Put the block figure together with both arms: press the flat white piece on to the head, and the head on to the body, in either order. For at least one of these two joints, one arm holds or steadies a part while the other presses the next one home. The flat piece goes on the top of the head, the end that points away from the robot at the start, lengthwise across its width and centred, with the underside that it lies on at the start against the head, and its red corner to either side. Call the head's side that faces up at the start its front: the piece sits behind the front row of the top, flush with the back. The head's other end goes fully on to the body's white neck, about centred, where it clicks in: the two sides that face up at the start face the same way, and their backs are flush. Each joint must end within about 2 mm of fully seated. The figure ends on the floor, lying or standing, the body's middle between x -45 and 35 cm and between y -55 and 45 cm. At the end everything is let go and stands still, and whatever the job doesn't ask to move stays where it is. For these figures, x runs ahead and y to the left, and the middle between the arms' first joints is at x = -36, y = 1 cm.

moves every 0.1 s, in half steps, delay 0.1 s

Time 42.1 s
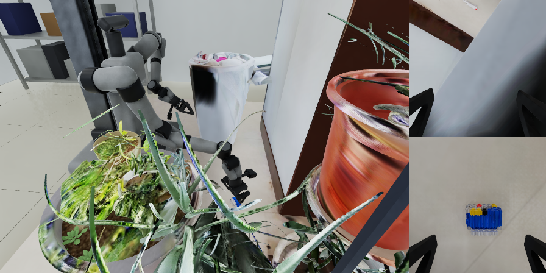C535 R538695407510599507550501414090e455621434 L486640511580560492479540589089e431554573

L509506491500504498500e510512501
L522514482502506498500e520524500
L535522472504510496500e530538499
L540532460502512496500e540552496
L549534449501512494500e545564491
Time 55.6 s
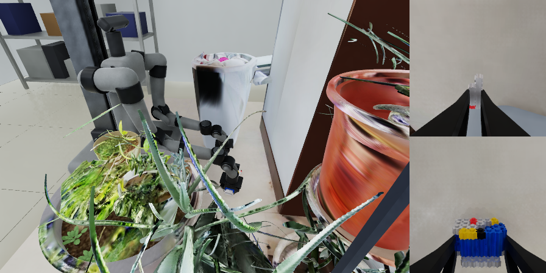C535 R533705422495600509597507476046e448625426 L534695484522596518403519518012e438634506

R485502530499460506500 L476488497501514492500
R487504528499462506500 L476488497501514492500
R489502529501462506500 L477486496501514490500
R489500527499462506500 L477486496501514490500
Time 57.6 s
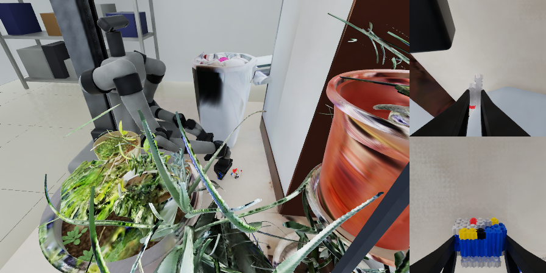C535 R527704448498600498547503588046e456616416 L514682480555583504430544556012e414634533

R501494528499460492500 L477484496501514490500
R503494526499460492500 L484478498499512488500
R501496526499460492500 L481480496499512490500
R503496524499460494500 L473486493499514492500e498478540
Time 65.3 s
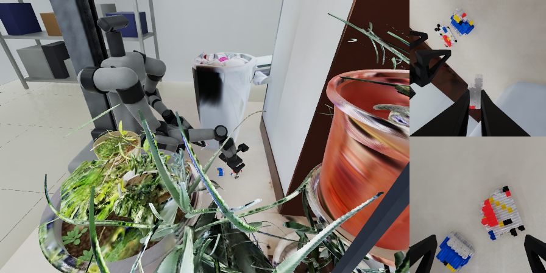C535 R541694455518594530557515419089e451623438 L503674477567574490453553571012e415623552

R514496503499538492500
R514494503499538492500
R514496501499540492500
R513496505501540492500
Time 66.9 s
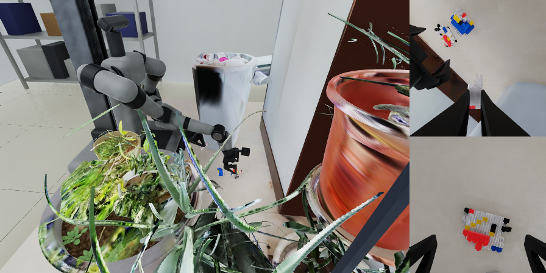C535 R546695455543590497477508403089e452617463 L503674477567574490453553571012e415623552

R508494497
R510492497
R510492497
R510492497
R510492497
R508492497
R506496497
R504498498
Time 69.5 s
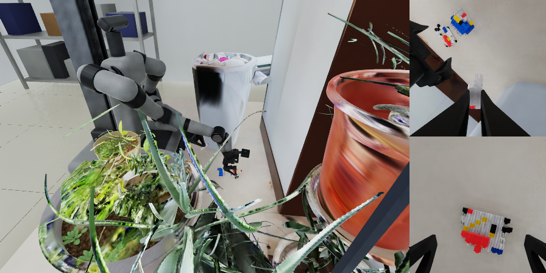C535 R546697455543590498476509403089e452617461 L503674477567574490453553571012e415623552

R505510493
R506508495500502498500
R507506491
R505510493
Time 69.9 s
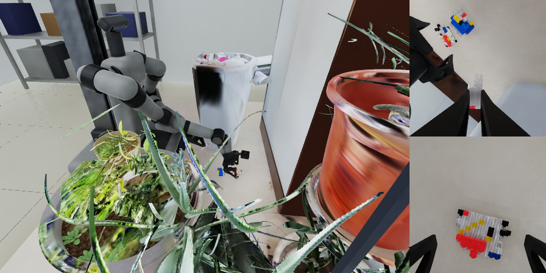C535 R546700454544590496475508403089e453618458 L503674477567574490453553571012e415623552

R508510495500504498500e508502481
R507506493e506504481
R507506491
R509506491
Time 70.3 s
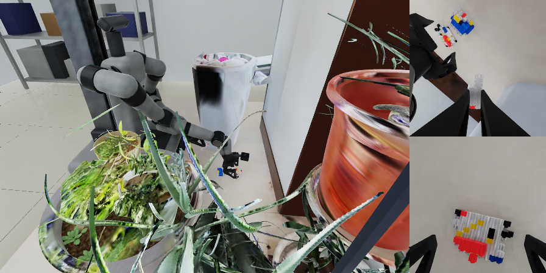C535 R546702454544590496474508404089e454617456 L503674477567574490453553571012e415623552

R509508493
R511508493
R513506493
R513502493
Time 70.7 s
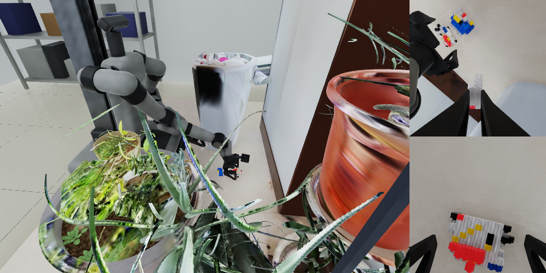C535 R547705454543590496474508404089e458615454 L503674477567574490453553571012e415623552

R513502493
R513506493
R509502493
R511494489e503500492
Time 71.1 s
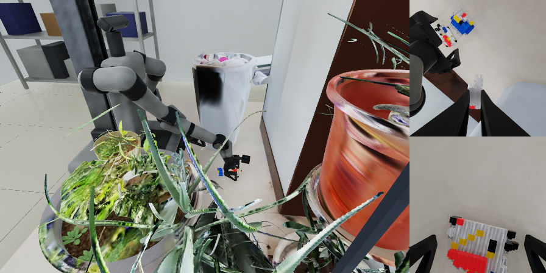C535 R548706454543590496474508404089e461612451 L503674477567574490453553571012e415623552

R505498489
R501502494
R502500496
hold
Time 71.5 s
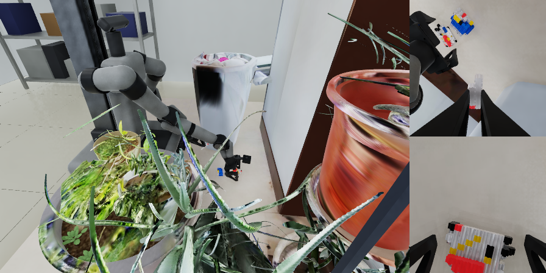C535 R549706453544590496474508404089e462612450 L503674477567574490453553571012e415623552

R504498496
R504498496
R504496496
R504498496
R506496495
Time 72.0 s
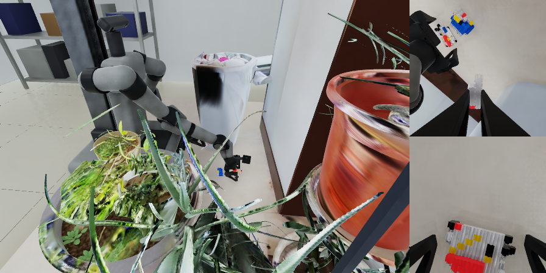C535 R549706453544590495474508404089e462612450 L503674477567574490453553571012e415623552

R504496498
R504498496
R504498496
R504498496
R504498496
R504496496
R503496494
R505496493
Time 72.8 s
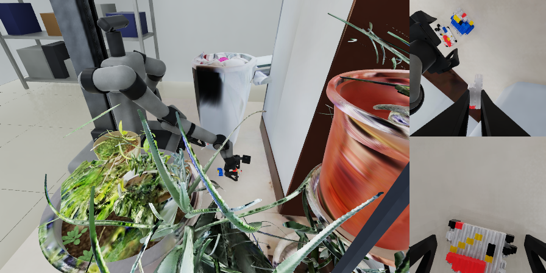C535 R549706453545589495474508404089e462612450 L503674477567574490453553571012e415623552

hold
R504498498
R504498498
R504496498
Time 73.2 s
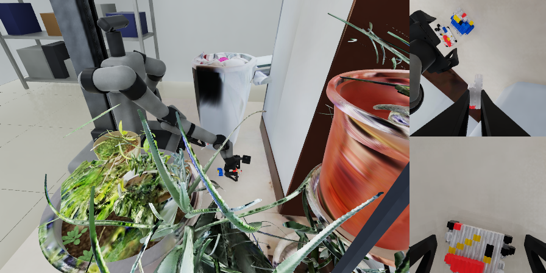C535 R548706453544590496474508404089e462612450 L503674477567574490453553571012e415623552

R506496495e496504502
R504498496
R506496495e496504502
R504496496
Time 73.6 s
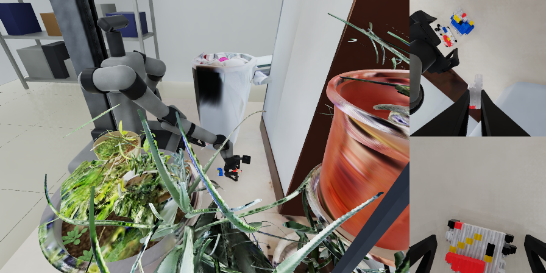C535 R548706453544590496474508404089e462612450 L503674477567574490453553571012e415623552

R504496496e494506503
R505496493
hold
R504498498500500498494
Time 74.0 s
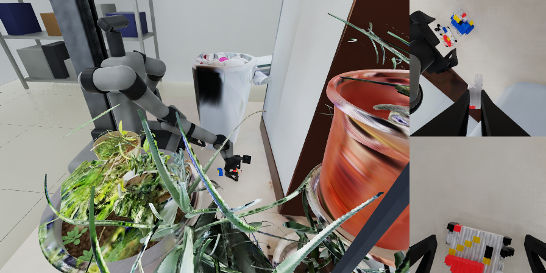C535 R549706453545589495474508404089e462612450 L503674477567574490453553571012e415623552

R502500498500500498494
R504498498500500498489
R502498496500502500489
R504498496500502500489
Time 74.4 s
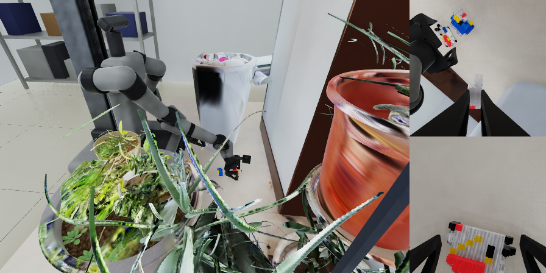C535 R549706453545589495475508404074e462612450 L503674477567574490453553571012e415623552

R504498496500502498489
R504498496500500498489e496504500
R505496493500502498489
R504498498500500500489
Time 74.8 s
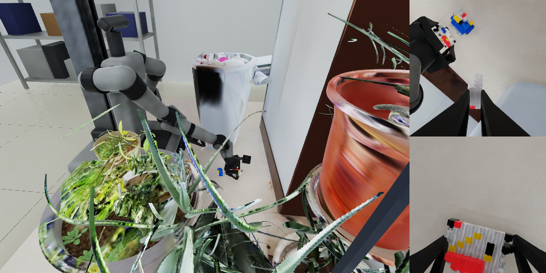C535 R549706453545589495474508404066e462612450 L503674477567574490453553571012e415623552

R504496498500500498494
R506496495500502498494e496504502
R496474498504494496494 L498494500500506498500
R483452506506486495505 L494490501498512498500
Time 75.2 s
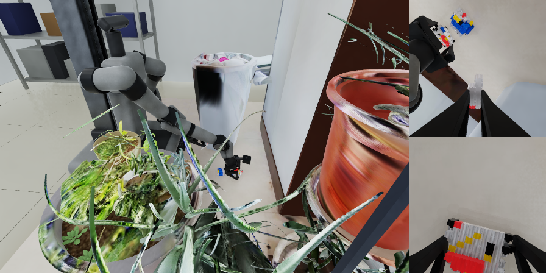C535 R549706453545589495475508403066e460614450 L503674477567574490453553571012e416623553

R480448504511476491500e407576516 L492486499498516500500
R467480510515470494500 L494482501498516500500e532462539
R459504494512468495500 L494482501498516498500e536458540
R463498492509466493500 L494482501498516498500
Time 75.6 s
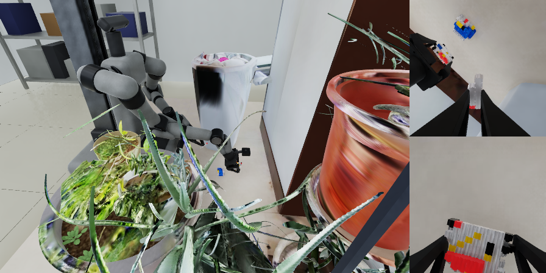C535 R547696455550586511494516401066e447625451 L501673477565574482460553575012e419618558

R474482503511464491500 L494482501498514498500
R476478501511466491500 L490482497498516500500
R478474498511466489500 L488484499498516500500e533456529
R476476501511464489500 L490484499498516500500e539450530
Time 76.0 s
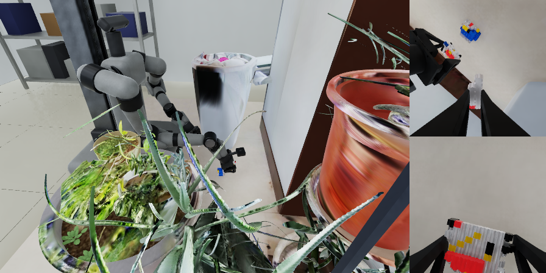C535 R541694456549581530519524405066e438632440 L500669477563573475468555577012e423612564

R476478501511464489500 L492486503500516498500
R480472500511464489500 L494486503500516498500
R482468502511464487500 L488484497498516500500
R485464506511464487500 L488484497498516500500e530452517
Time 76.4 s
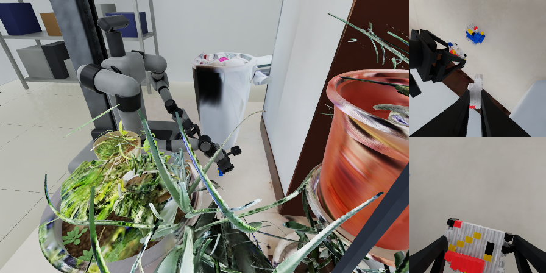C535 R535691457544576549542531415066e432634427 L498667477561572468476556580012e429603568

R483468506511464487500 L490484499498516500500e534448517
R481468506513464487500 L496484504500516498500
R479470506513464487500 L501488510500514498500
R477470506513462487500 L490490501498516500500
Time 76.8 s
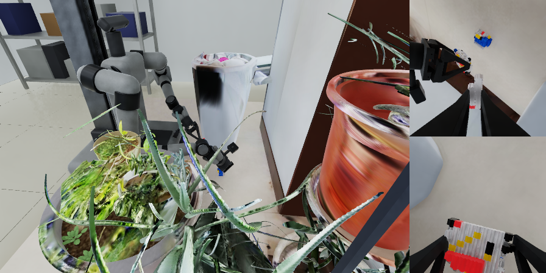C535 R530685458534566567565534433066e429632415 L496664477556572459486557581012e434594571

R471466511510466483500 L490486499498516500500e523456508
R465464512510470477500 L492480499498516498500e527452507
R454464517509472471500 L496482502500516498500
R439474516509474473500 L501488510502514498500
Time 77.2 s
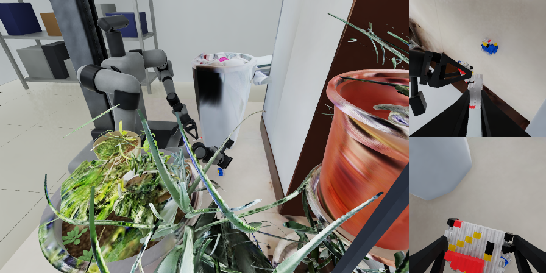C535 R525678460528557577583526451066e424631409 L494660476552571452495558581012e437587573

R435478517509476473500e432510487 L490490503498516500500
R439472514509476471500e437508493 L488488501498516500500
R441470516509476469500 L492486501498514500500e518460500
R441474514507476471500 L492482499498514500500e520456498
